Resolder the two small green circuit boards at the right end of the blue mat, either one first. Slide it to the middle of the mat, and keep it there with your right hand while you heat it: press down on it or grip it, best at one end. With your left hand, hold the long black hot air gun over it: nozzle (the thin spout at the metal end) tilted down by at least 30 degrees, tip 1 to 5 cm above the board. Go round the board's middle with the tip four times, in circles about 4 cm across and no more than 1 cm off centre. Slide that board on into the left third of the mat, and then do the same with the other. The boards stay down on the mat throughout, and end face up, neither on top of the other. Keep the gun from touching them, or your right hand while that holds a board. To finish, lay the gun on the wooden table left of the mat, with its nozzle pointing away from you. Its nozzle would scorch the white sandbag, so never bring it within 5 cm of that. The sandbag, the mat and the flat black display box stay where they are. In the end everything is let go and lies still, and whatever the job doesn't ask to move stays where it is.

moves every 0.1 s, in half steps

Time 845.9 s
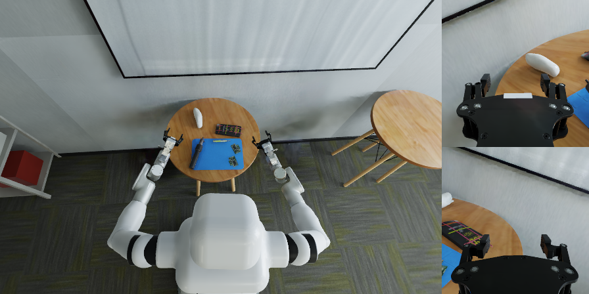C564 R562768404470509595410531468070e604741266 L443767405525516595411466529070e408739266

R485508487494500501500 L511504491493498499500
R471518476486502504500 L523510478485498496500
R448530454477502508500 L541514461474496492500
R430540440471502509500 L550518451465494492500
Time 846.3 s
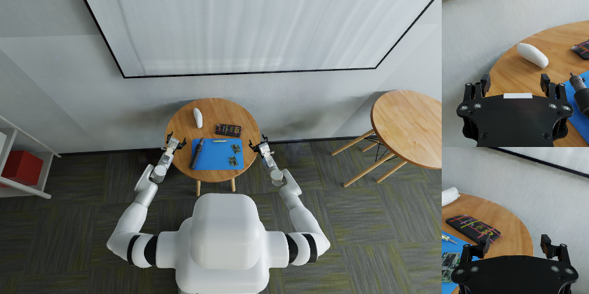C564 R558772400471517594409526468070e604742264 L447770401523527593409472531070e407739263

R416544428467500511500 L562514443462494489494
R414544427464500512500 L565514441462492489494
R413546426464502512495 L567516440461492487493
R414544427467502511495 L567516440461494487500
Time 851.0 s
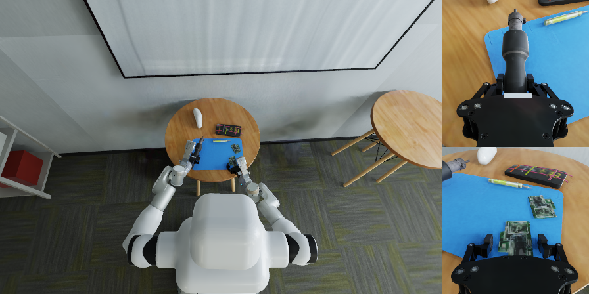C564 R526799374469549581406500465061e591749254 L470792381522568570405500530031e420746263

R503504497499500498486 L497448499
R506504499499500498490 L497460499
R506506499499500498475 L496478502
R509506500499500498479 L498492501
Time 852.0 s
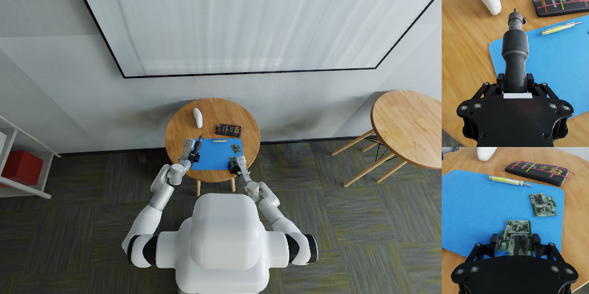C564 R526799373469552580407499464046e591749255 L470784381522567570405500530031e419746262

R501494502
R501494502
R501494502
R499494503
R498494501
R498494501
R496496502
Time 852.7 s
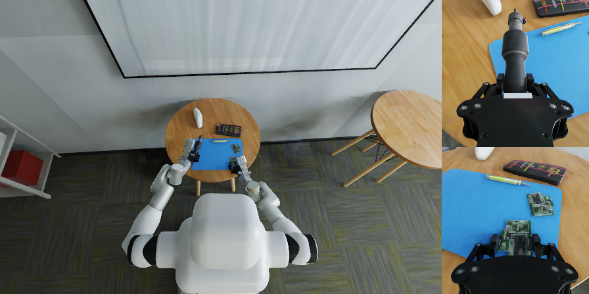C564 R527799374470553579406500465046e591749255 L470784381522567571405500530031e419746262

R496496500
R496496500
R496496500
hold
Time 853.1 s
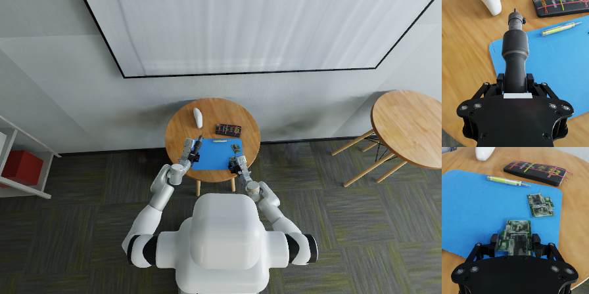C564 R527798374470553580406500465046e591749255 L470784381522567571405500530031e419746262

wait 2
R489500505500494500490 L498494501496506502490
R481500511499488498490 L496488502491514504490
R474502521499482498490 L494478505483524510490
R468500526499478498490 L493474503478530515490
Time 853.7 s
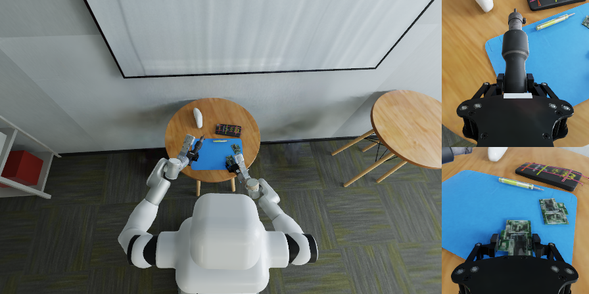C564 R522798375463553576410499457046e591749259 L470782381527573563408500539031e415743268

R461500531499476498490 L490470507476534515490
R457500535501474497490 L488470508474536516490e440414598
R455500536501472497490 L485470507474538516490e443396601
R453498537501472497490 L481470507475538518490
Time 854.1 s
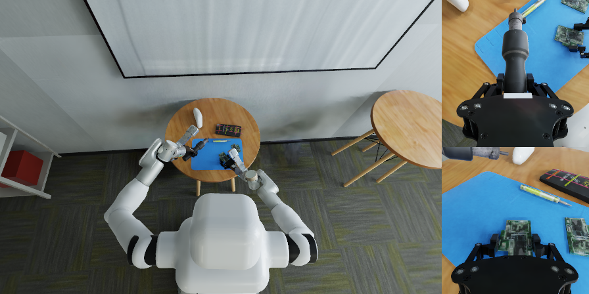C564 R512798381448554566421499439046e591747272 L469775381534586537424503564031e404725289

R459498536501474497490 L479472507473536519490
R462500533499476498490 L479472507473534519490
R471500527499482498490 L476472509473534519490
R476498524501486497490 L476472509473534519490
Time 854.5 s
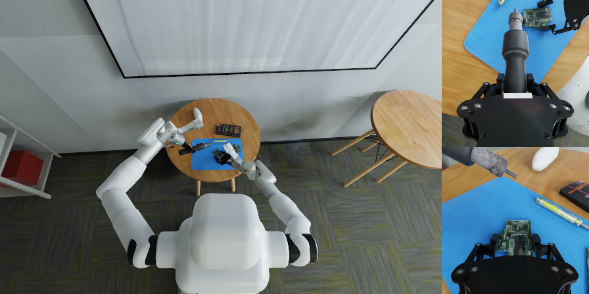C564 R504798386439554557432499427046e588745282 L468769381531595510443510582031e405704306

R489500514502492499490 L495484513477532517490
R499500507 L514500516477528517490e580424573
R503504501 L529518511485516511490e570456551
R502504499 L524526513497504508490
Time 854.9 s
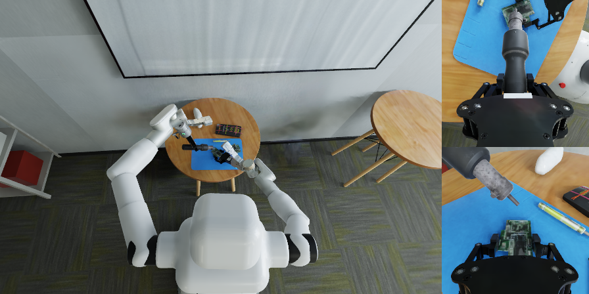C564 R503798387437554556433500425046e588744285 L473769383524597494457516589031e417692318

R503504501 L507522506
L499512498
L491504500
L493504499
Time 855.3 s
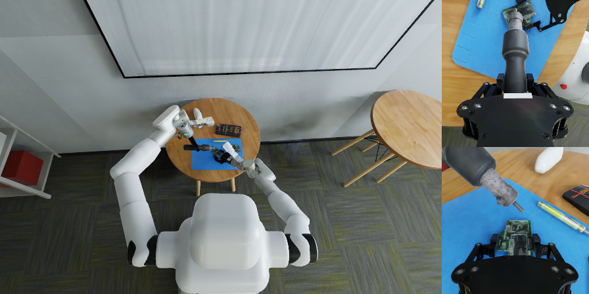C564 R503798387437554556433500426046e588744285 L474771383523597494457516589031e419693318

L493504499
L493504499
L494502501
L496502500
hold
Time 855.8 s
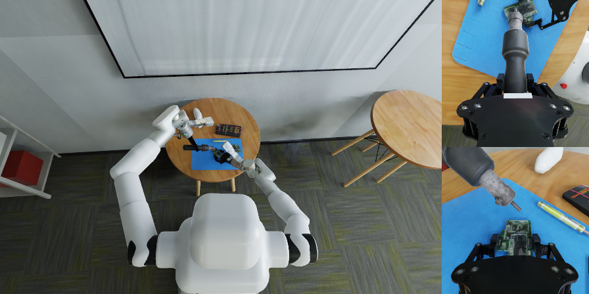C564 R503798388437554556433500426046e587744285 L473772383523597494456516588031e419693318

hold
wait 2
R500502500 L491498486
R500506500 L483498473
R499506498 L490500469
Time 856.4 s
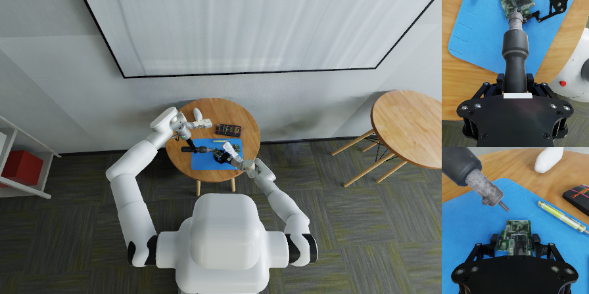C564 R503798388437554556433500425046e587744285 L471772380522597494456516588031e415693316

R499502498 L507498468
R501502497 L522496472e486490493
L529496476e493488499
L528498489
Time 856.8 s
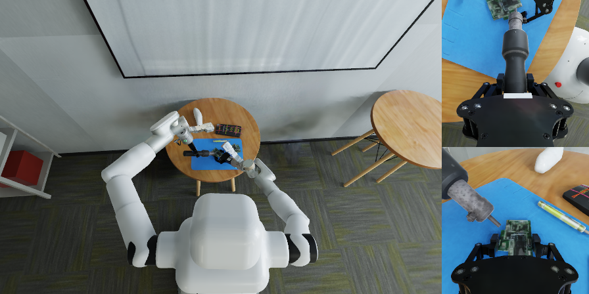C564 R503799388437554556433500425046e587744285 L475772374523597494456516588031e413692315

L532500498
L534500511
L532498521
L521496532
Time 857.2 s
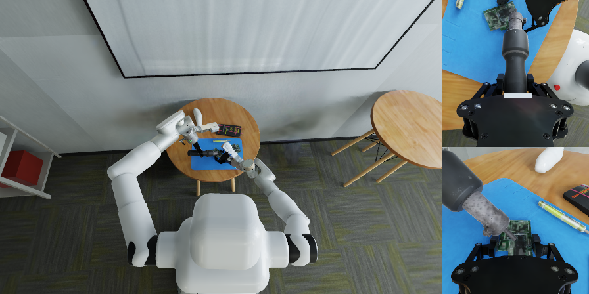C564 R503799387437554556433500425046e587744285 L480772376523597493456517588031e417692318

L513496538
L493498538e529478515
L485500534e524478513
L470500529
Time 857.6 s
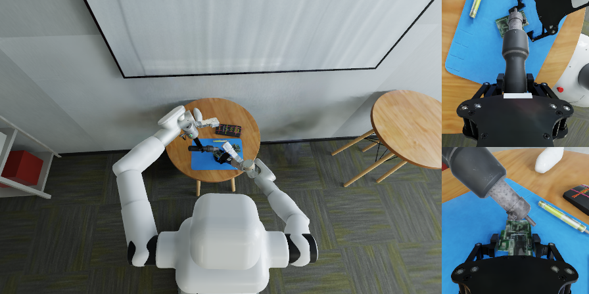C564 R503799387437554556433500425046e587744285 L480772383523597493456517588031e422689320

L466500518
L465498505
L463498495
L474500481
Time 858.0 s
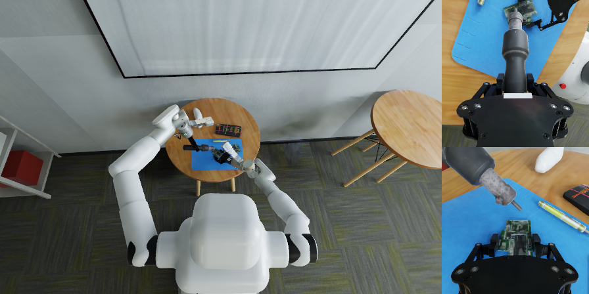C564 R503799387437554556433500425046e587744285 L473772383523597494456516588031e419688319

L481500473
L497498469e472488487
L507496468e475488489
L515498471
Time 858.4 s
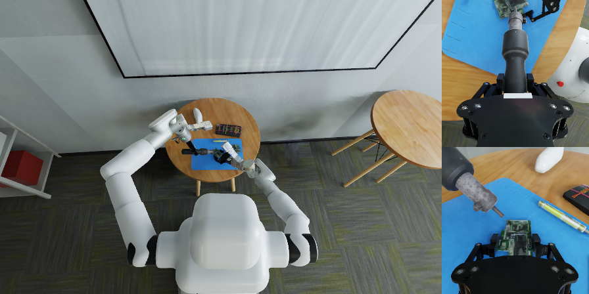C564 R503799387437554556433500425046e587744285 L472772377523597494456516588031e413687316

L522500477
L534498487
L539496498
L539496513
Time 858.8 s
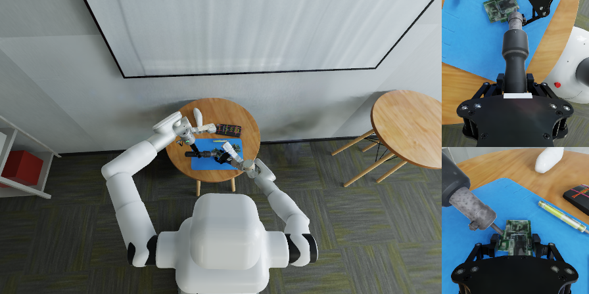C564 R503799387437554556433500425046e587744285 L477772374522597493456516588031e415688317

L535496523
L521496532
L512496536e537484518
L495498537e531482514
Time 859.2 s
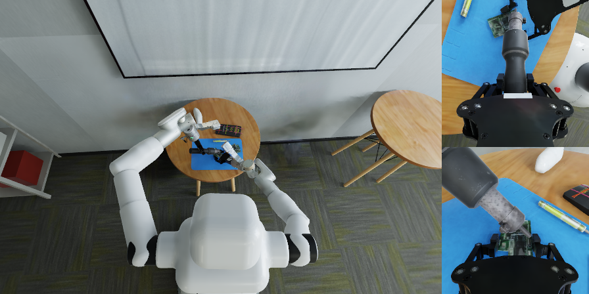C564 R503799387437554556433500425046e587744285 L482772379524597493456517588031e421687320

L482500537
L471500529
L469498519
L465498505
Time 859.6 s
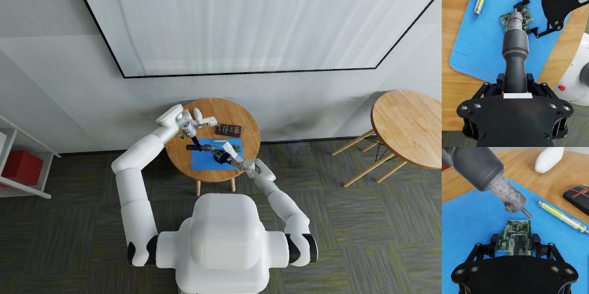C564 R503799387437554556433500425046e587744285 L476772384523597493456516588031e422685321

L463500495
L472500482
L482498475
L497498469
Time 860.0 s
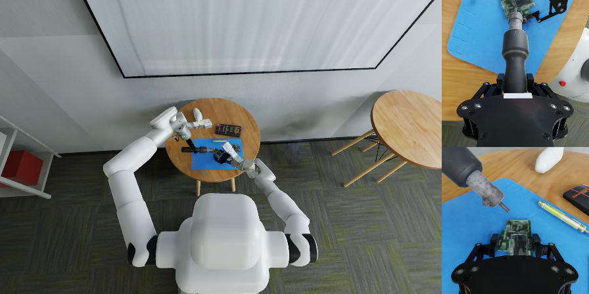C564 R503799387437554556433500425046e587744285 L471772380523597493456516588031e417685318

L507496468
L522494472
L529496478
L536496488
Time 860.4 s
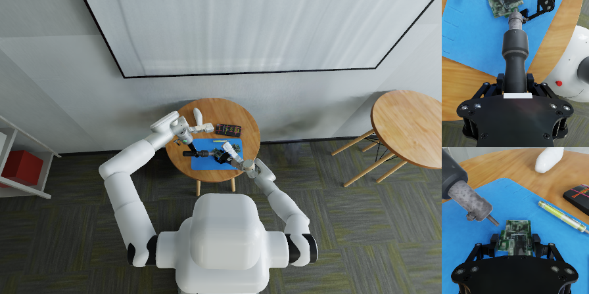C564 R503799387437554556433500425046e587744285 L474772374522597493456516588031e414685317

L539496498e518492511
L539496513e532488516
L527498525
L515500533
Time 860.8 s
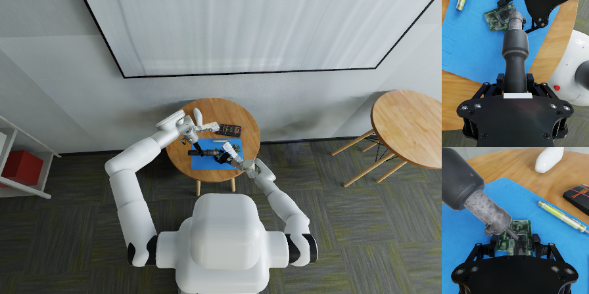C564 R503799387437554556433500425046e587744285 L481772376523597493456517588031e418684319

L510500535
L495498537
L485498535
L473498528
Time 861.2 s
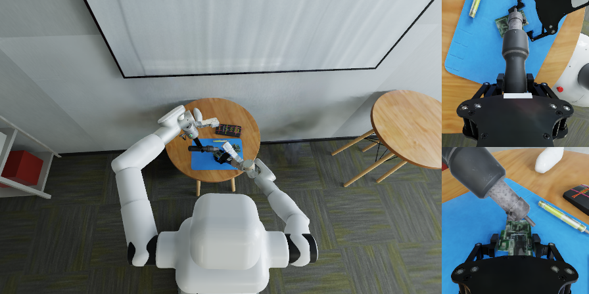C564 R503799387437554556433500425046e587744285 L480772382523597493456517588031e423684321

L467500520
L465500505
L463500497
L472498482
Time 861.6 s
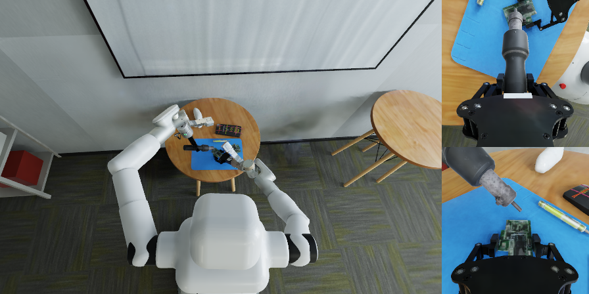C564 R503799387437554556433500425046e587744285 L473772383523597494456516588031e420683320

L481498473
L497498469
L507496468
L522494472
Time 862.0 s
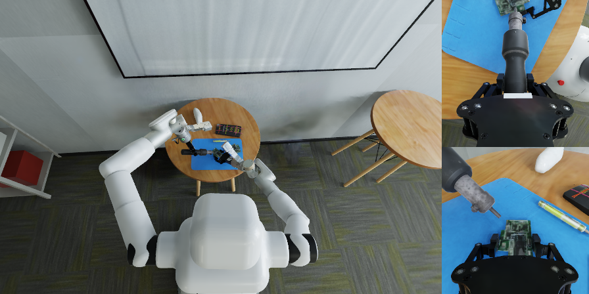C564 R503799387437554556433500425046e587744285 L471772376522597493456516588031e414683317

L529494478
L537496490
L539496499e520492510
L539496513e532490516
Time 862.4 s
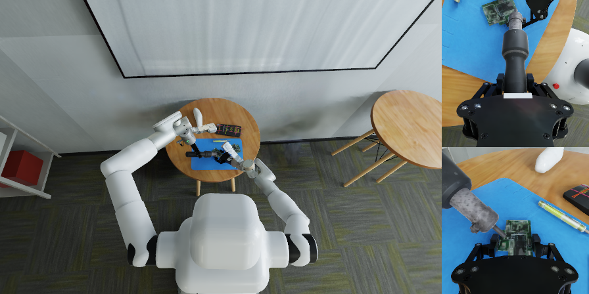C564 R503799387437554556433500425046e587744285 L478772374523597493456517588031e416683318

L526498523
L515500533
L510500535
L495500537
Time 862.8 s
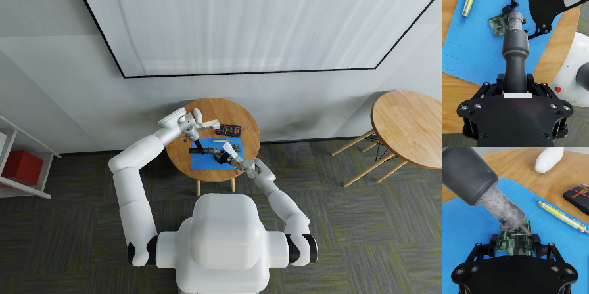C564 R503799387437554556433500425046e587744285 L481771380523597493456517588031e422682321

L485500535
L473500528
L467500520
L465500505
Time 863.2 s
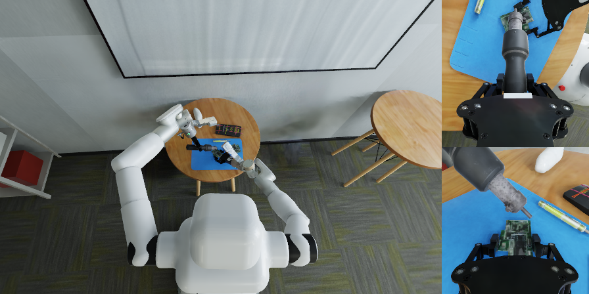C564 R503799387437554556433500425046e587744285 L476772384523597493456517588031e423682321

L464498494
L472498482
L480498476
R500496500 L495498469
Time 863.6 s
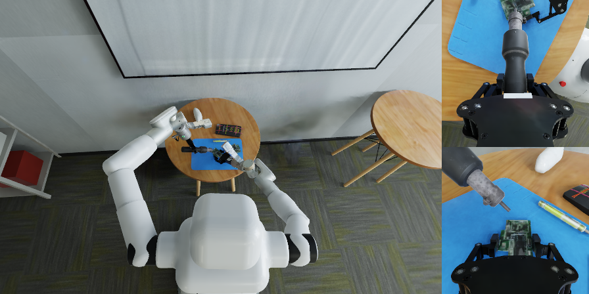C564 R503799387437554556433500425046e587744284 L471772380522597493456516588031e417681319

R500492500 L506498466
R499492503 L510496480
R499494503 L507494497
R497494503 L504494505
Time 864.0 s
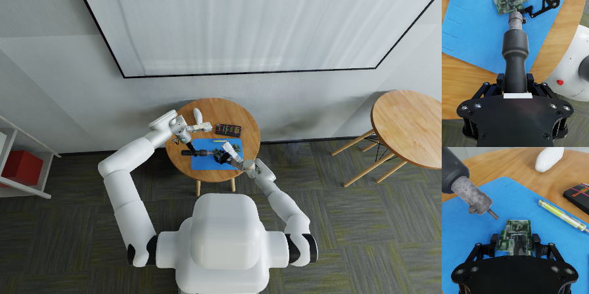C564 R503799387438555556433500425046e588744284 L471772376522597493456516588031e414681317

R497492503 L504494505
R497492503 L504494505
R497494503 L504494505
R497494503 L503496503
R499494503
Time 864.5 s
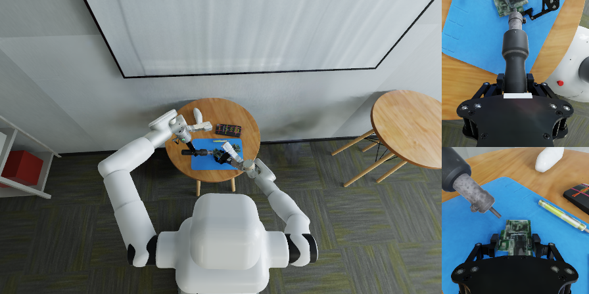C564 R503798387438554556433500425046e588744284 L472772376523597494456516588031e414681317

R499496503
R499496503
hold
hold
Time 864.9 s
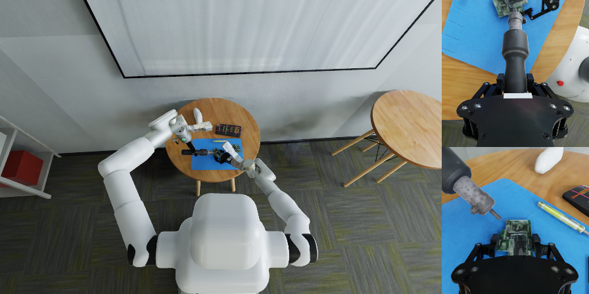C564 R503798387437554556433500425046e588744285 L472771376523597494456516588031e414681317

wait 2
L490492502
L482482504
R489500505 L463472510
R477502508 L450470512
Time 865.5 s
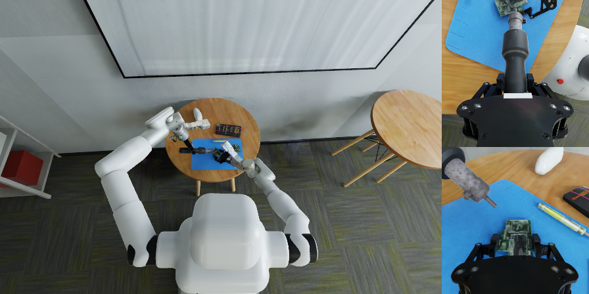C564 R502798388437554556433500426046e586744285 L468767378524597494457516589031e412678316

R465502514 L429474517
R457504517499502498490 L419480520
R451502523 L421488519
R445500523 L431490517
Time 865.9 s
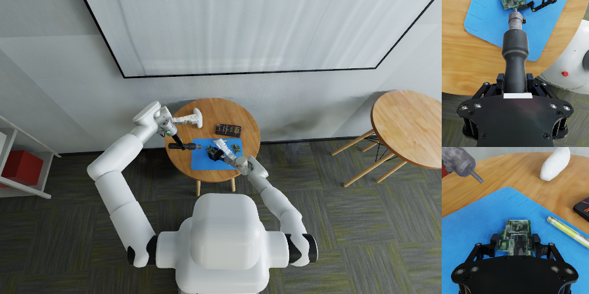C564 R495798391438554557432500426046e580744289 L456763381524597494457516589031e409675314

R444500526500502500490 L448492511
R444500526 L459496508
R446502522 L478500504
R453502522499502498490 L487502500
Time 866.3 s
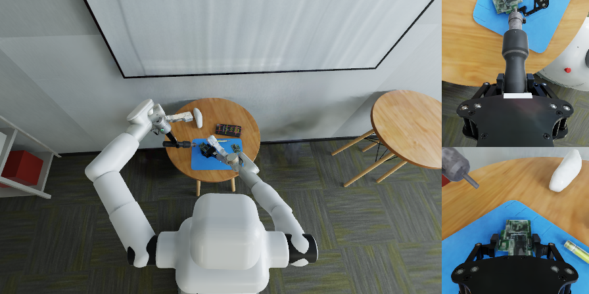C564 R483798397439554557432500427046e569742295 L449761383523597494456516589031e408674313

R462502518 L495504498
R468502512 L495504498e508486503
R485504507500500500514 L494504496e508484503
R496504502500500500511e505492511 L491504500
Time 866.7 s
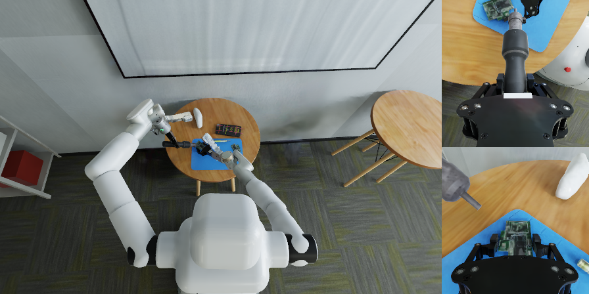C564 R477797399439554558431499428051e563741298 L448761383523597494456516589031e409673314

R502506499500502500508e510494508
R504506500
R504504498
R504502500
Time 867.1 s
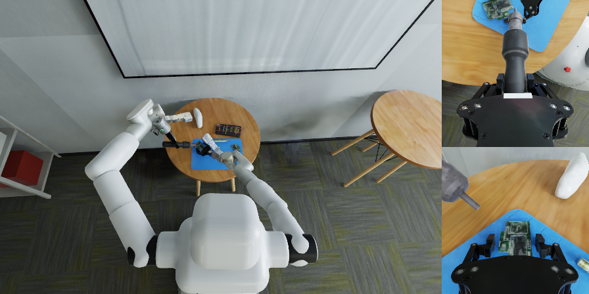C564 R477798399439554558431500428055e565740299 L448762383523597494456516588031e409673314

hold
hold
hold
hold
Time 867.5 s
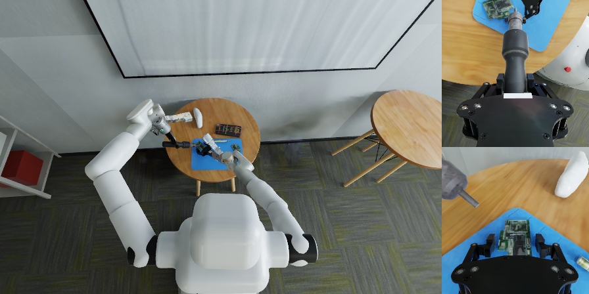C564 R478798399439554558431499428055e565740299 L448762383523597494456516588031e409672314

hold
R508480494
R517460490
R557460489503510501500
R595472491503520501500
